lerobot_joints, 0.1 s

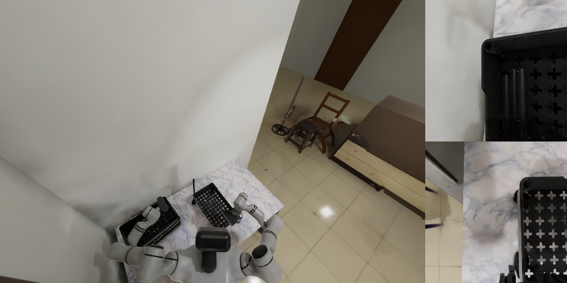R joints 45 95 -112 -93 -124 -105 104, 304 -182 118, 0 0 -100, 80 59 0, 37. L joints -10 -84 95 114 147 99 -158, 312 407 142, 30 26 -92, -69 -61 -39, 24. Camera -114 7 1340, 70 -1 -71, 1 -100 3
{"right_j1.pos": 45.3, "right_j2.pos": 95.1, "right_j3.pos": -111.7, "right_j4.pos": -92.8, "right_j5.pos": -124.3, "right_j6.pos": -104.7, "right_j7.pos": 104.4, "right_grip.pos": 57, "left_j1.pos": -9.9, "left_j2.pos": -84.0, "left_j3.pos": 95.1, "left_j4.pos": 114.4, "left_j5.pos": 146.7, "left_j6.pos": 99.0, "left_j7.pos": -157.8, "left_grip.pos": 38}

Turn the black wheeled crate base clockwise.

{"right_j1.pos": 44.6, "right_j2.pos": 95.7, "right_j3.pos": -112.4, "right_j4.pos": -92.2, "right_j5.pos": -125.1, "right_j6.pos": -103.6, "right_j7.pos": 104.1, "right_grip.pos": 57, "left_j1.pos": -9.4, "left_j2.pos": -84.5, "left_j3.pos": 95.7, "left_j4.pos": 113.5, "left_j5.pos": 147.4, "left_j6.pos": 97.8, "left_j7.pos": -157.5, "left_grip.pos": 36}
